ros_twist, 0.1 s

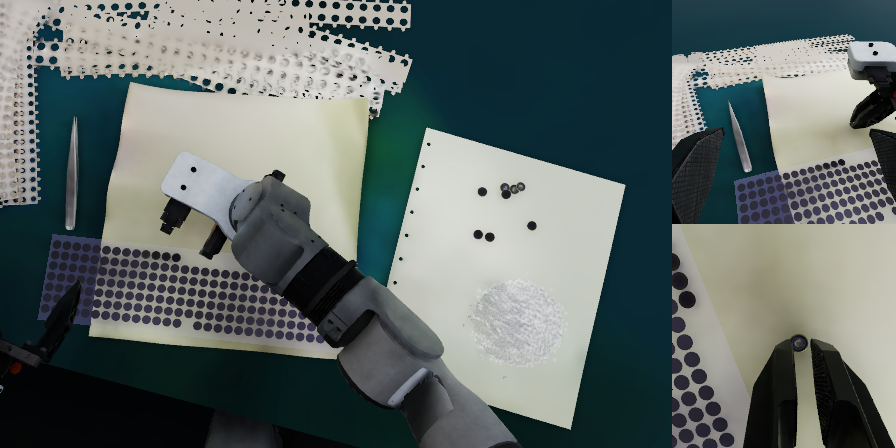R 308 120 21, 18 38 -91, 89 -45 -1, 9. L 229 278 157, 87 -38 -31, -38 -92 6, 82. Camera 149 -1 864, 17 0 -98, 0 -100 0

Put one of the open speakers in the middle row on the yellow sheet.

right_twist: {linear: {x: 0.003, y: 0.006, z: -0.003}, angular: {x: 0.02, y: -0.02, z: -0.01}}
right_gripper: {position: 0.003}
left_twist: {linear: {x: 0.000, y: 0.000, z: 0.000}, angular: {x: 0.00, y: 0.00, z: 0.00}}
left_gripper: {position: 0.082}
